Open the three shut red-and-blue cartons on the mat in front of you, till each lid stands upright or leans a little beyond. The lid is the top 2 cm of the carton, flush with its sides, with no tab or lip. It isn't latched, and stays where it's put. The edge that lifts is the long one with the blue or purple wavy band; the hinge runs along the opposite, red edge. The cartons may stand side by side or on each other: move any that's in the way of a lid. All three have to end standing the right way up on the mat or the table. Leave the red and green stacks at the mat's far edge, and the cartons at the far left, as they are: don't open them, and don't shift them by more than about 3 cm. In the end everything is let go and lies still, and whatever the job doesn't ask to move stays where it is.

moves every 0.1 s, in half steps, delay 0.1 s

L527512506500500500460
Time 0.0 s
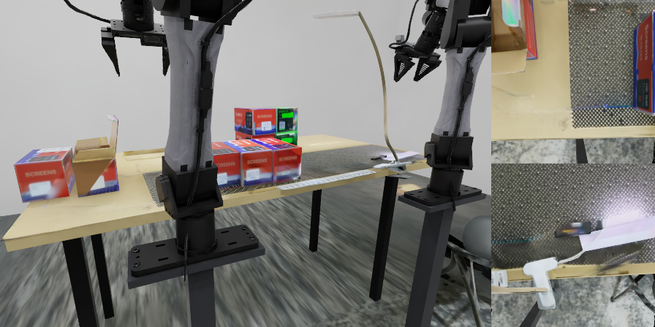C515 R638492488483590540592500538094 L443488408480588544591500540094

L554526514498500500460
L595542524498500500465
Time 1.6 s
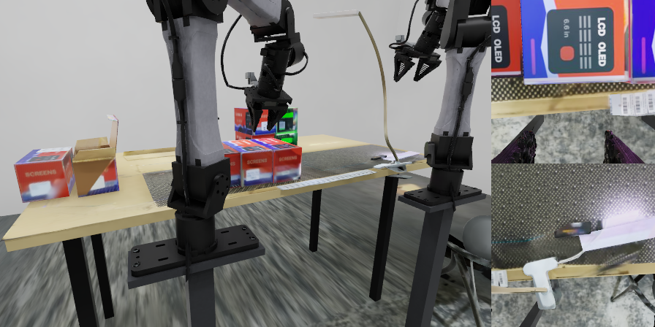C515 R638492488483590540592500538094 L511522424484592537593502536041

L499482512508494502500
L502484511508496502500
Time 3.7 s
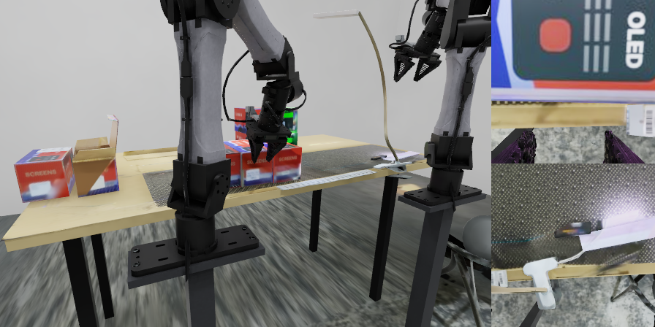C515 R638492488483590540592500538094 L510544426482594531592505539041

L483518558501504494500
L479510567499504494500
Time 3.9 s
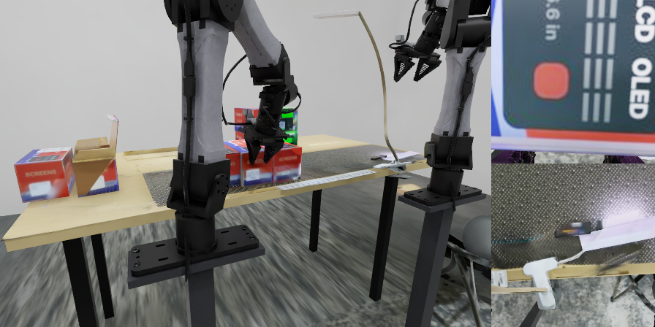C515 R638492488483590540592500538094 L509547429483594529592505539041

L474502586503504495500
L466498597505502495500
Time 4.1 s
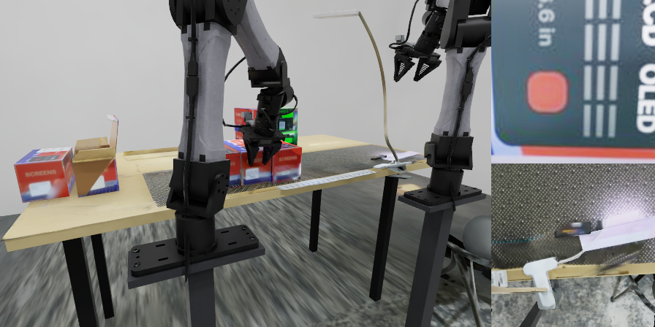C515 R638492488483590540592500538094 L508547433483595528592505539041

L463498600507502495500
L464496594507504495500
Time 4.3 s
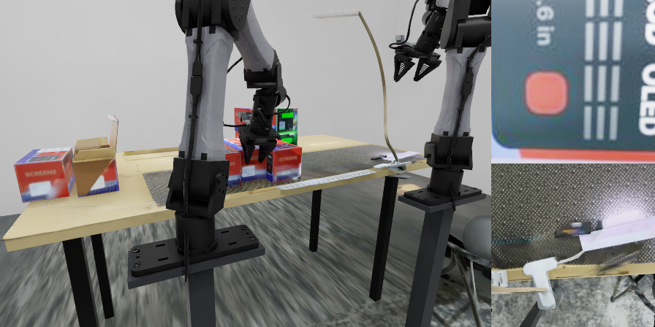C515 R638492488483590540592500538094 L505548440483595527592505540041

L467496591507504495500
L473496576507504495500
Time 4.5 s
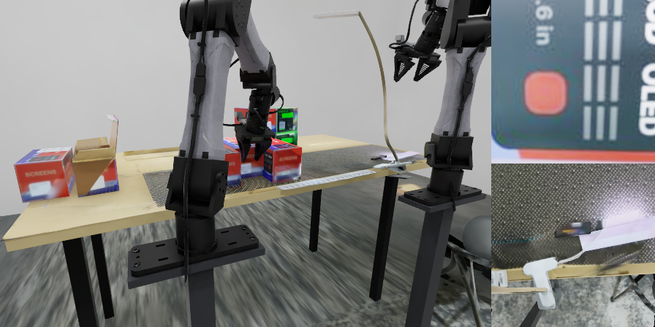C515 R638492488483590540592500538094 L503548446484595528592504540041

L475496564507504495500
L482496543505504497500
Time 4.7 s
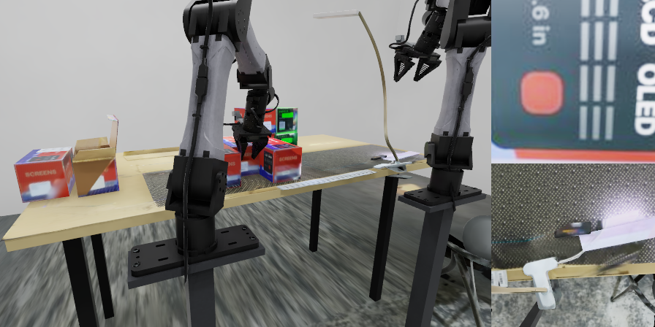C515 R638492488483590540592500538094 L501548450484595528592504539041

L489498532505504497500
L491498523505504497500
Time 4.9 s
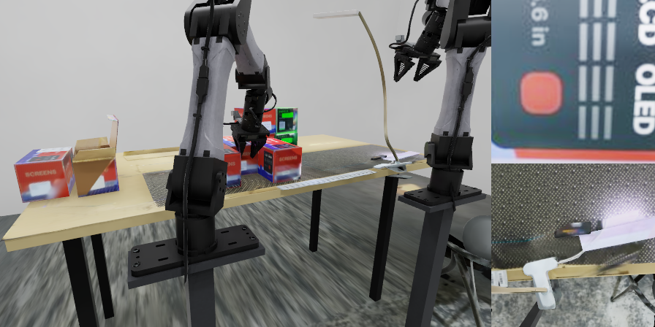C515 R638492488483590540592500538094 L501547452484595528592504539041

L492498519505504497500
L492498519505502497500
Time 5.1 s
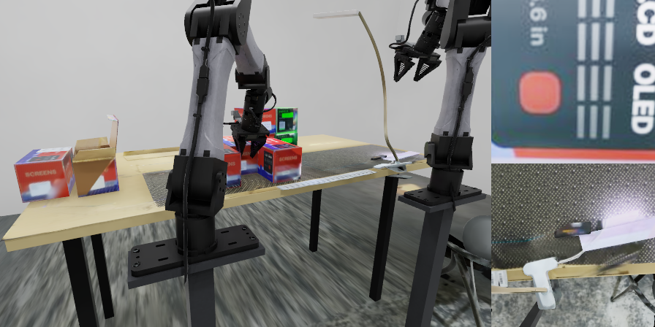C515 R638492488483590540592500538094 L501547452484595528592504539041

L492498519505502497500
L494498519505502495500
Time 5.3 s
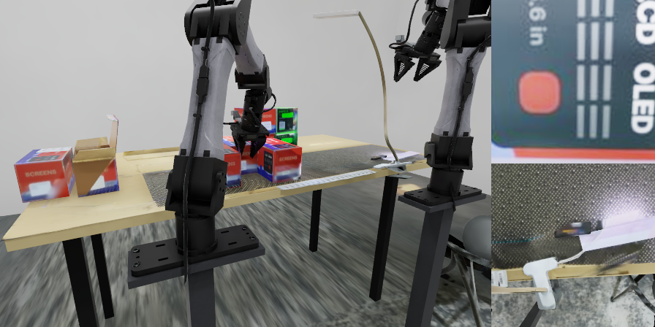C515 R638492488483590540592500538094 L500547452484595528592504538041

L496498518505502497500
L499500514505500497500
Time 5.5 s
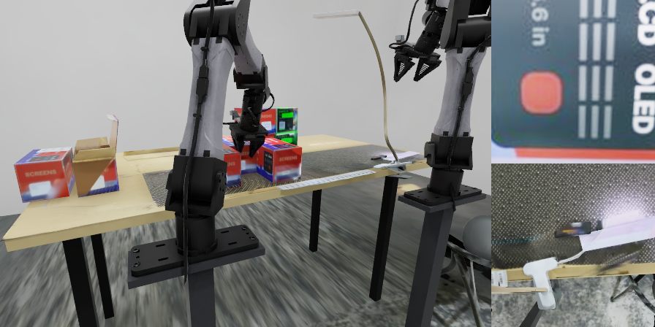C515 R638492488483590540592500538094 L500547453485595529593503537041

L502500511
L503500507
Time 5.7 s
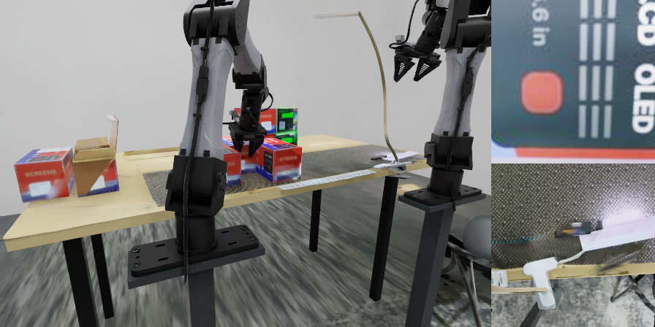C515 R638492488483590540592500538094 L499547453486595529593502537041

L503500505
hold
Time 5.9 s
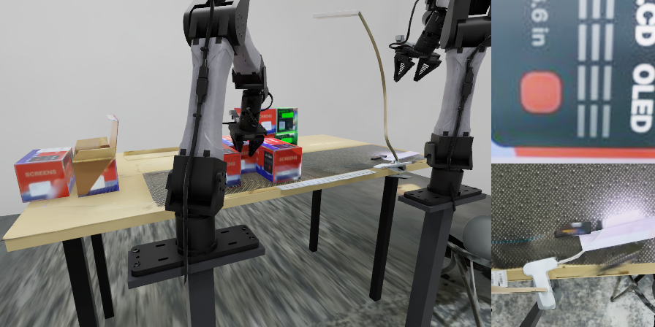C515 R638492488483590540592500538094 L499547454486594530593502537041

hold
hold
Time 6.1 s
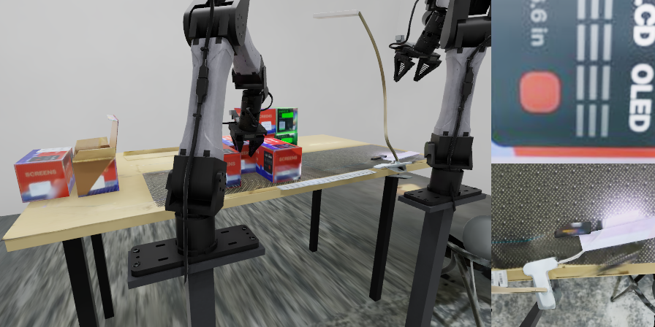C515 R638492488483590540592500538094 L500547454486594530593502538041

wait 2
L492502482491498510500
L481502465483498521500
L465504457474496531500
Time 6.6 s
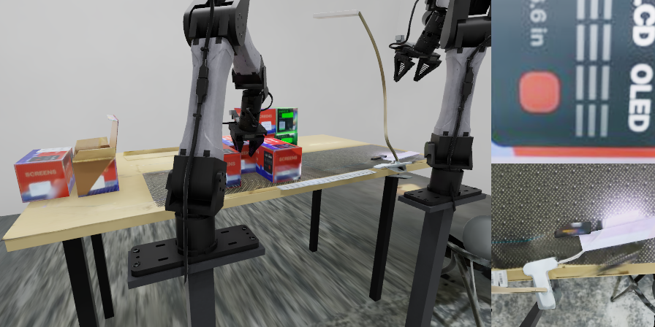C515 R638492488483590540592500538094 L499547454486594530593502538041

L448506449466496541500
L425506440466494541500
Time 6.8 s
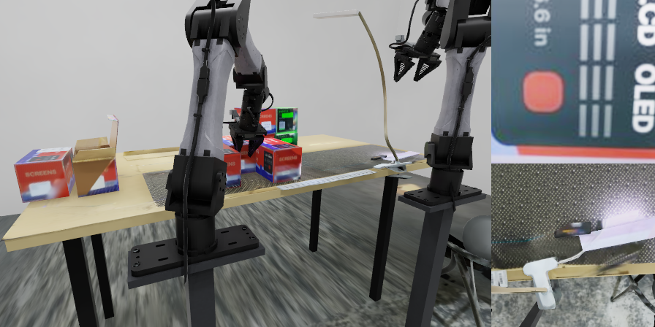C515 R638492488483590540592500538094 L498547454480594526592509537041

L411506431467496538500
L402502426473496529500
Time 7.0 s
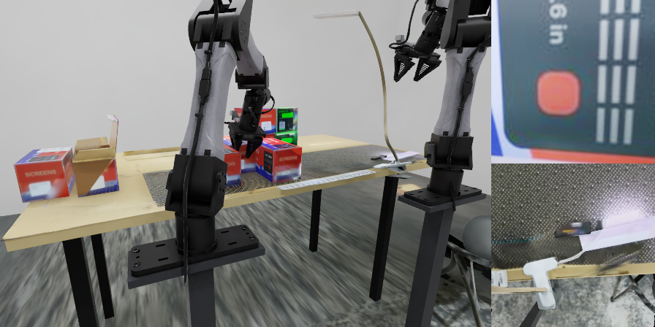C515 R638492488483590540592500538094 L495548453475594523591516538041

L394502425476498523500
L400500426479498520500
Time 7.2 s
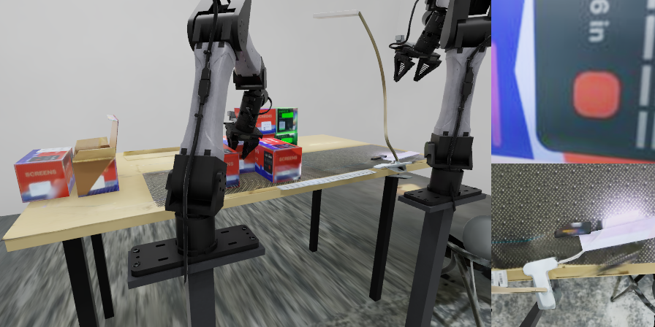C515 R638492488483590540592500538094 L491549451472594520591519538040

L415490433484498517500
L454482451490500510500
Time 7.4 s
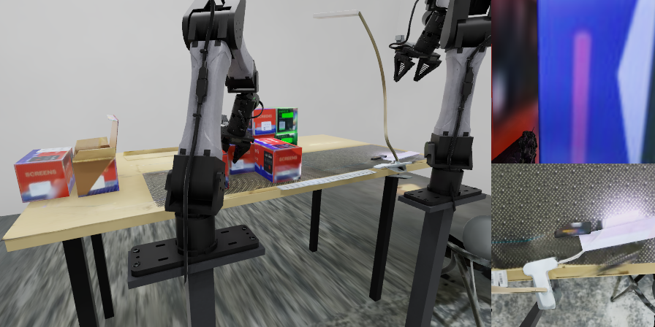C515 R638492488483590540592500538094 L485550448470594517590521538040

L479482458491502502500
L516482473495502485460
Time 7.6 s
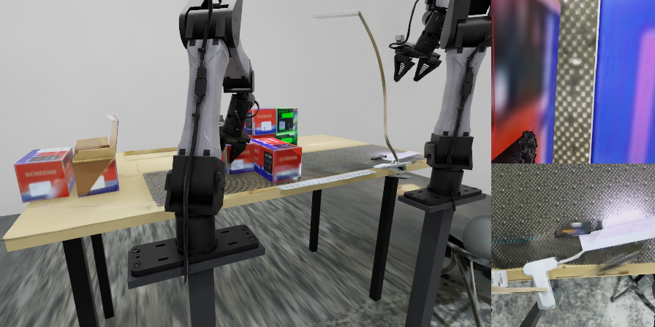C515 R638492488483590540592500538094 L484550448470594517590522538040

L549482484499502469460
L587482497503504451483
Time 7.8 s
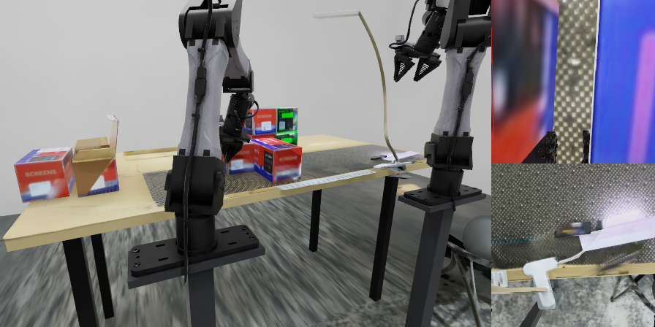C515 R638492488483590540592500538094 L485551449474595518591517538000

L615480510505504440500
L627478519508502436500
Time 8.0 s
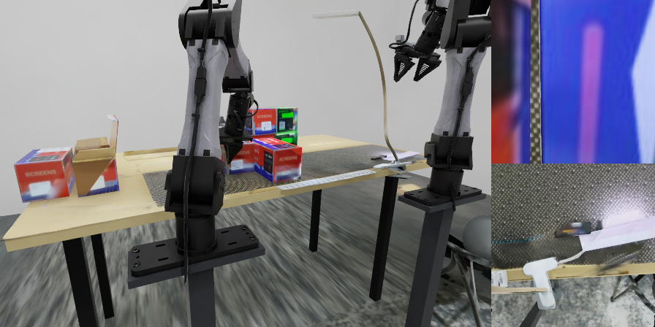C515 R638492488483590540592500538094 L491551450486597520592505538000

L632480522508502436500
L624488514504504448500
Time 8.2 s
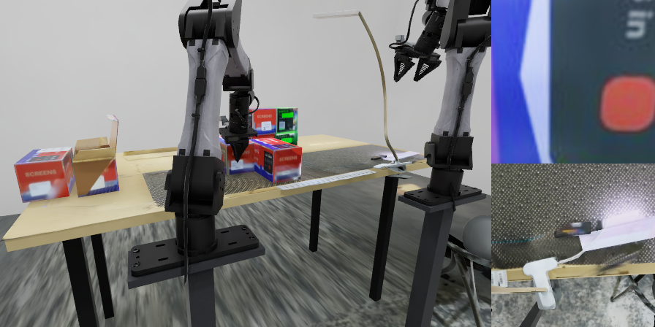C515 R638492488483590540592500538094 L498550454500597525592490539000

L611494509501504457500
L598500504496504472500
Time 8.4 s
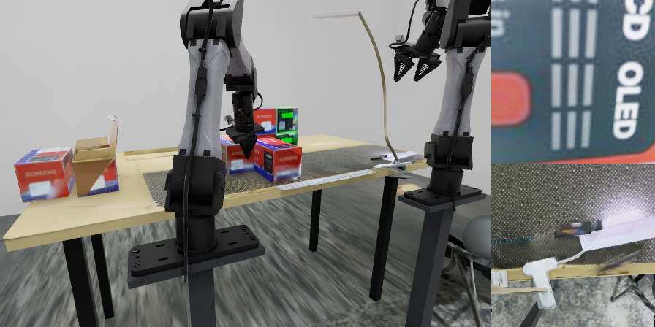C515 R638492488483590540592500538094 L505549457511595528590479537000

L588502500492502482500
L580500500490502490500
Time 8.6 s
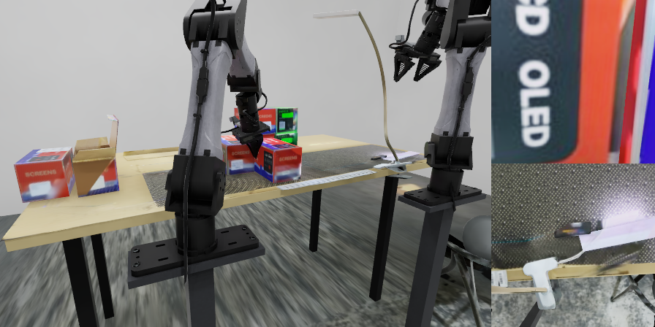C515 R638492488483590540592500538094 L510549459514595529589475537000

L577500497490502491500
L562500489492502492500
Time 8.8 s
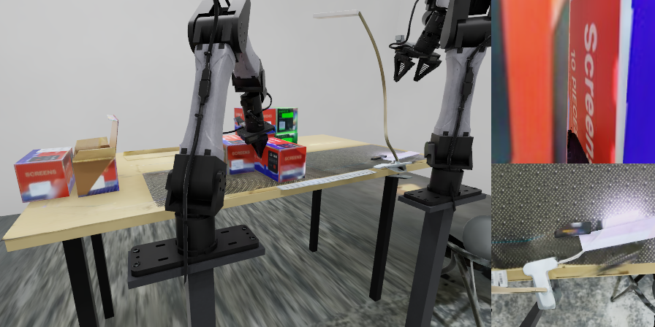C515 R638492488483590540592500538094 L514549461515595528589474538000

L545500482491504494500
L532500477491504494500
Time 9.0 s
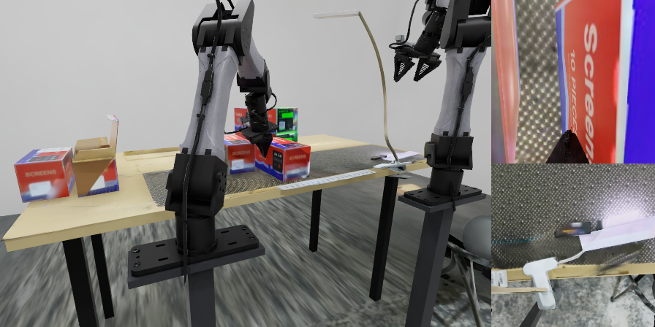C515 R638492488483590540592500538094 L516549461515595529589474538000

L530500476491504494500
L530500476491504494500
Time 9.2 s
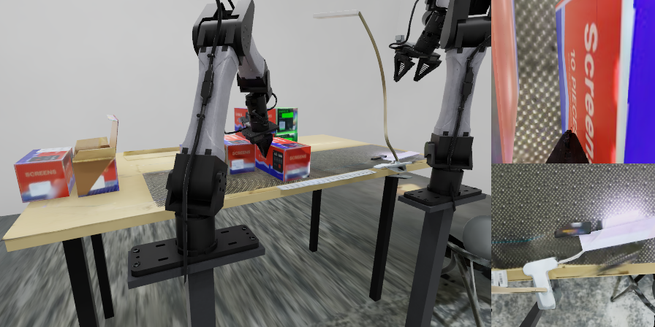C515 R638492488483590540592500538094 L516549461515595529589474538000

L530500476491504494500
L530500478491506496500
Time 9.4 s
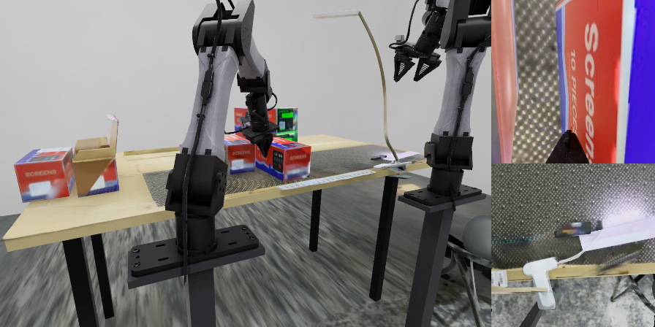C515 R638492488483590540592500538094 L517549461516595529588474539000

L525500479493506496500
L517502481493504496500
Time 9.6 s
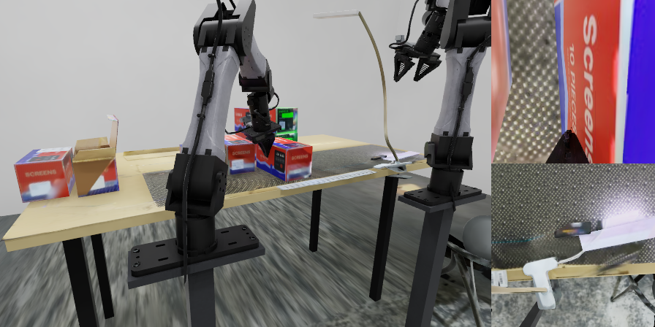C515 R638492488483590540592500538094 L519549460517595527589473538000

L507504485495502497500
L500502490
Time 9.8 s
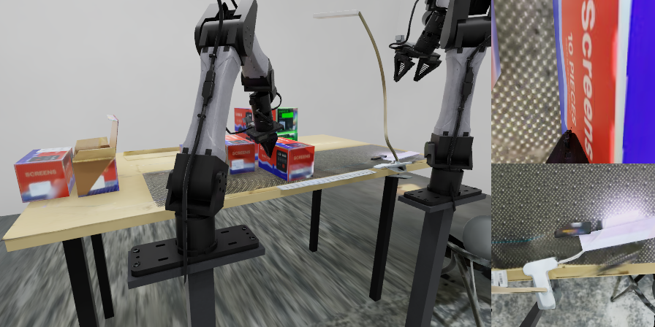C515 R638492488483590540592500538094 L520549459518595526589473538000

L497502493
L497502495
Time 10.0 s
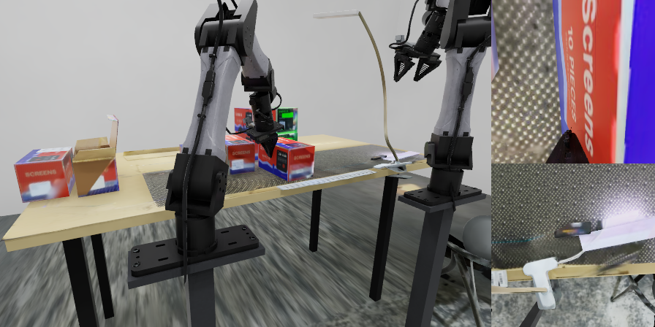C515 R638492488483590540592500538094 L520549459518595525589473538000

L497502497
L497502497
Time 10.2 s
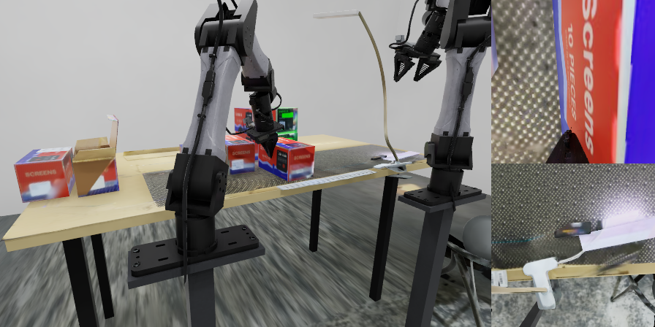C515 R638492488483590540592500538094 L520549459519595525589473538000

L494502499
L495502497
L497502497
L497502497
L496502499
L496502499
L496500499
L496500499
L496500501
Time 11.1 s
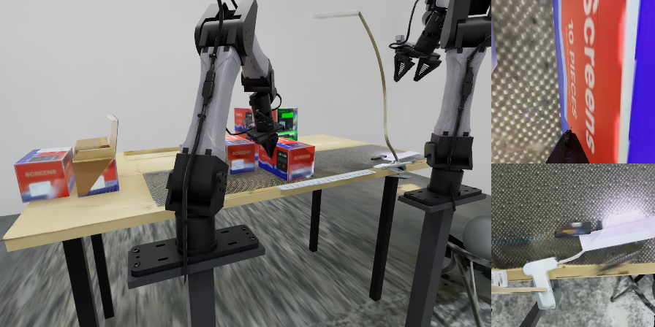C515 R638492488483590540592500538094 L521549458519595524588472538000

L495498503
L495498503
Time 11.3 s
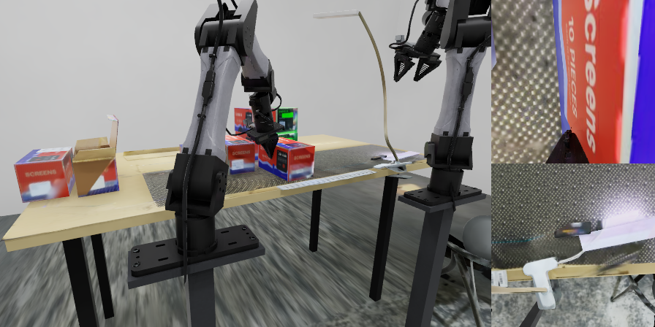C515 R638492488483590540592500538094 L521550458519595524588472538000

L495498503
L491502504496494520500
L484508507488486536500
L493506511488486534500
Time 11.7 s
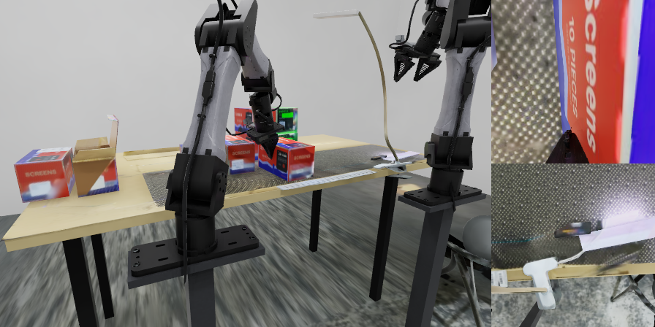C515 R638492488483590540592500538094 L521549458515596523589477539000

L500510510492490525500
L506498510496492516500
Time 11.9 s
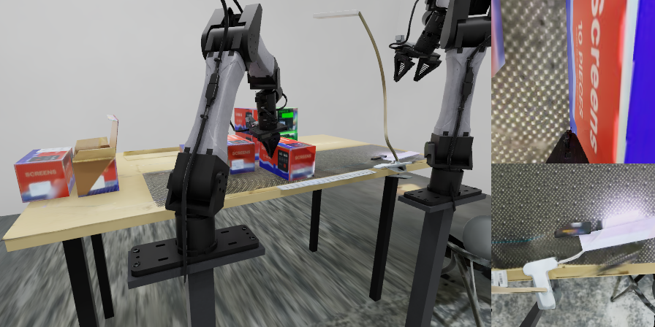C515 R638492488483590540592500538094 L521549459508598520590484541000

L511486513498494510500
L520472519501496504500
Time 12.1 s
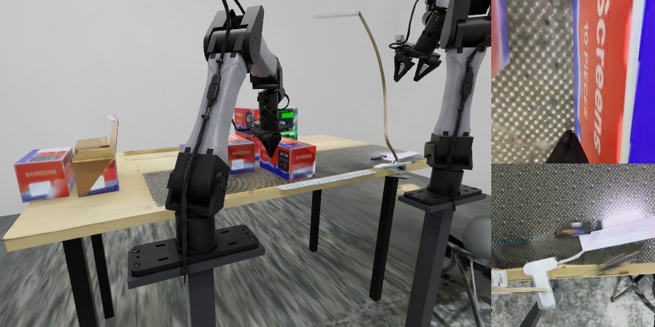C515 R638492488483590540592500538094 L521548459505598519590487542000

L526462522506496499500
L528454523510498494500
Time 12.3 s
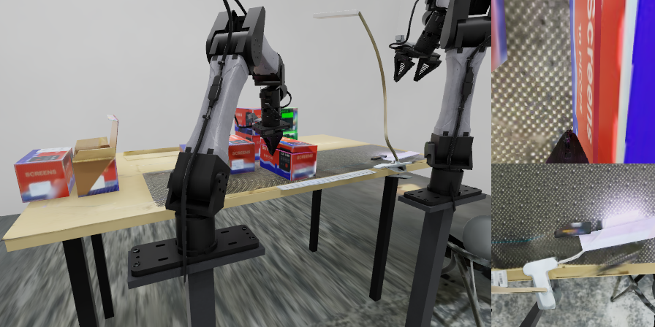C515 R638492488483590540592500538094 L522545460505598520590487542000

L528448523515498489500
L535438528520498482500
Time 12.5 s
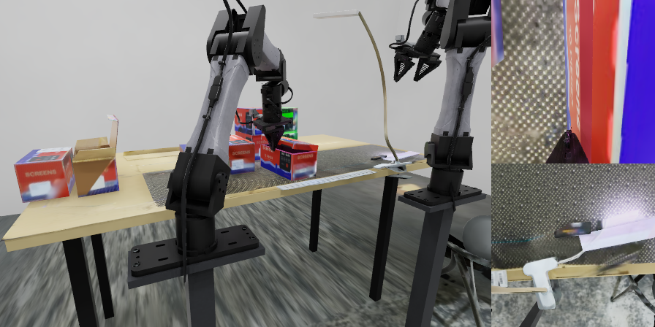C515 R638492488483590540592500538094 L523543460506598521589486543000

L542420532526500475500
L558398542531500472500
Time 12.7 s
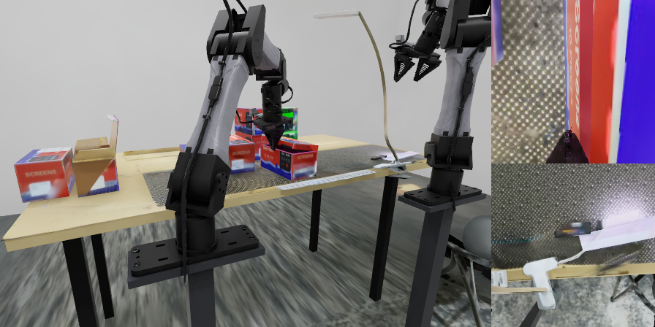C515 R638492488483590540592500538094 L523543460506598521589485544000

L572380551534500467500
L588378563538502468500
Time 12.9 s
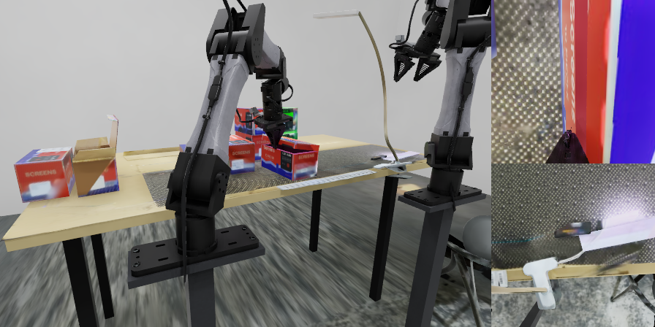C515 R638492488483590540592500538094 L526539462511597524588480543000

L598390563536502467500
L598424557528500476500
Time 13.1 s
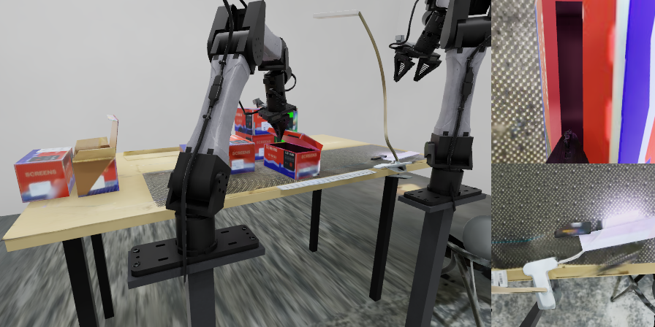C515 R638492488483590540592500538094 L532530466518593532586470540000

L590456553519500482500
L571492547508498492500
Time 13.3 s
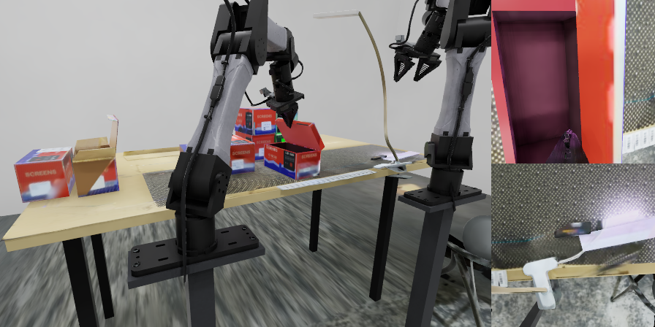C515 R638492488483590540592500538094 L540523470524589539585461536000

L553516537
L525522518496494501500
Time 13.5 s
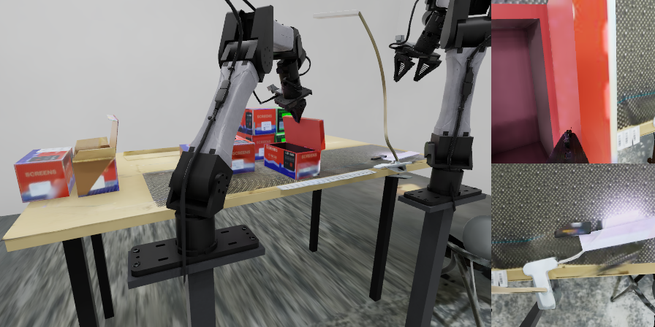C515 R638492488483590540592500538094 L546524474526587541584458535000

L509516506496494501500
L498508502496496501500
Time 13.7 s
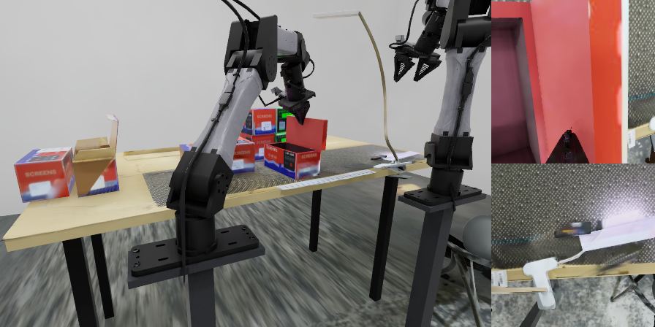C515 R638492488483590540592500538094 L547525474526588540584459536000

L497506503
L497506505
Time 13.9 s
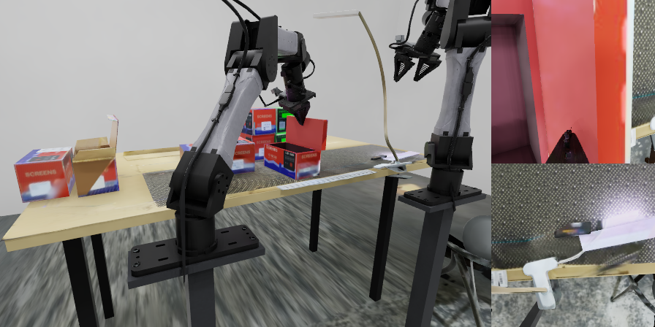C515 R638492488483590540592500538094 L547525473526588540584459536000

L498504508
L498506508
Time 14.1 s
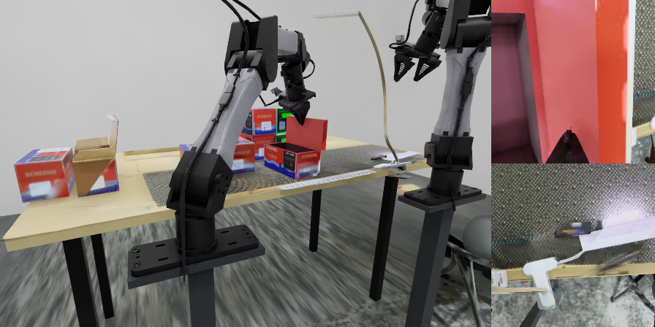C515 R638492488483590540592500538094 L547524474526588540584459536000

L497508503
L496508501
